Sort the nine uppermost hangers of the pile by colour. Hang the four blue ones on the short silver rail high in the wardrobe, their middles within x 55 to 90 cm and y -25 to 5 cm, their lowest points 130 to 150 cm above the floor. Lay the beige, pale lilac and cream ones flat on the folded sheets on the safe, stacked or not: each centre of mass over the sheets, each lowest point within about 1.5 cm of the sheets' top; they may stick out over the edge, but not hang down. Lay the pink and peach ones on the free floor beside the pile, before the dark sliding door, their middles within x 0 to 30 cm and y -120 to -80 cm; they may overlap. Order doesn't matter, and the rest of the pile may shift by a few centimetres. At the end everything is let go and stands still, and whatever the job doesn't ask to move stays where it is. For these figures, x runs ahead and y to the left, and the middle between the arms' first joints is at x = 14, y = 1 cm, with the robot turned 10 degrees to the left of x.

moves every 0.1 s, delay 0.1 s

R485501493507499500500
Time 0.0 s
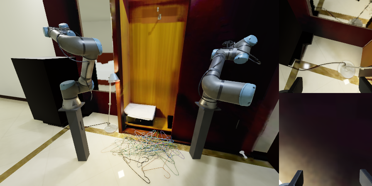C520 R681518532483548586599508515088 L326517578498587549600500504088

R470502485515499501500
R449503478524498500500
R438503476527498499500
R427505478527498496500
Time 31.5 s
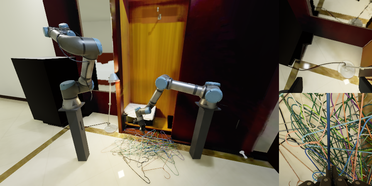C520 R517728517525594476541512590004 L326517578498587549600500504088

R495433483508490499497
R497424488509490499497
R499422493510490498497
R502421500510491499497
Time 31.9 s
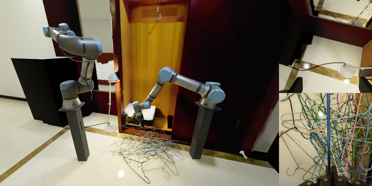C520 R516703511529595489529502596004 L326517578498587549600500504088

R502420504511491499497
R504420509511492500497
R505421511511492500497
R507422514511492500497
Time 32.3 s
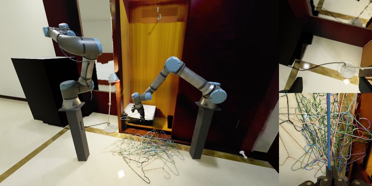C520 R517674513530595506519488598004 L326517578498587549600500504088

R507422515511492500497
R508422517512493500497
R508422518512493501497
R508423519512493501497
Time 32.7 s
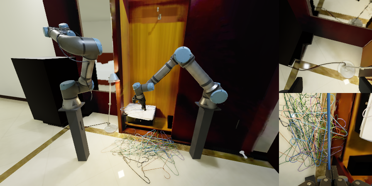C520 R519646519528593522509474596004 L326517578498587549600500504088

R509423519511493501497
R509423519511494501497
R510423520511494501497
R510423520512494501497
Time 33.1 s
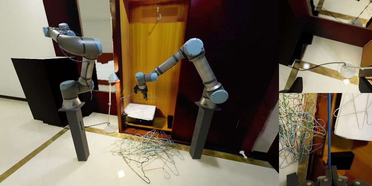C520 R522617526524589538502460592004 L326517578498587549600500504088

R511423521512493501497
R511424520512494502497
R511424521511494502497
R511424520511494502497
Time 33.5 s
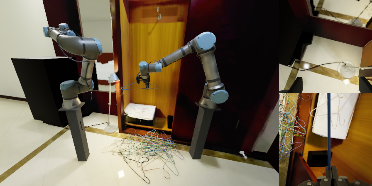C520 R526589534519583553496447585004 L326517578498587549600500504088

R511423520512494501497
R511423520512495501497
R511422521512495501497
R511422520512495502497
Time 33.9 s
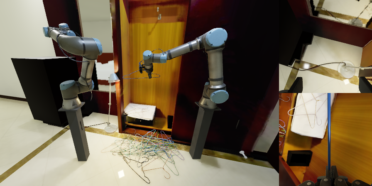C520 R530561541513574566491435575004 L326517578498587549600500504088

R512422520512495502497
R512423519512496502497
R513423519512496501497
R513422519512497501497
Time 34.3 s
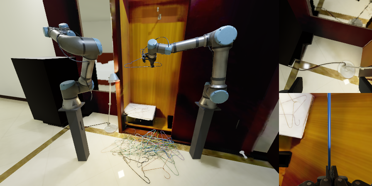C520 R534533548507563577488424564004 L326517578498587549600500504088

R513422518512497501497
R512422518512498501497
R513422517512498501497
R513422517512498501497
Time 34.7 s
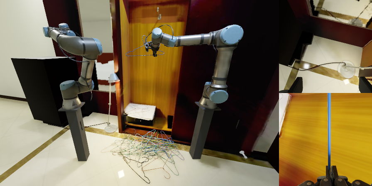C520 R538505554504551586487415551004 L326517578498587549600500504088

R514422516511498501497
R514422515511499501497
R514421514511500501497
R514421513512501501497
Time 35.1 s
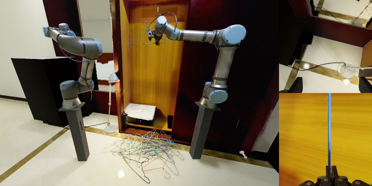C520 R543476560501538592487408538004 L326517578498587549600500504088

R515422513511501500497
R515423512511501500497
R515424512510502500497
R514429510510502501497
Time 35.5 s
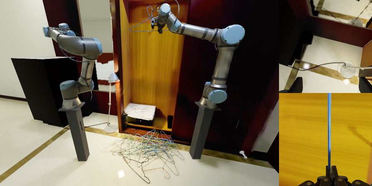C520 R549447564502524597488404524004 L326517578498587549600500504088

R514434509509502501497
R511448507507502500497
R509458506505502500497
R504479503503501500497
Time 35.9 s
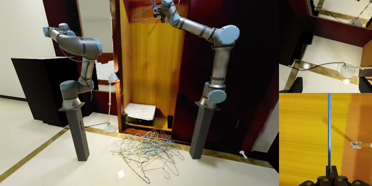C520 R554424567504514599490402514004 L326517578498587549600500504088

R501491502
hold
hold
hold
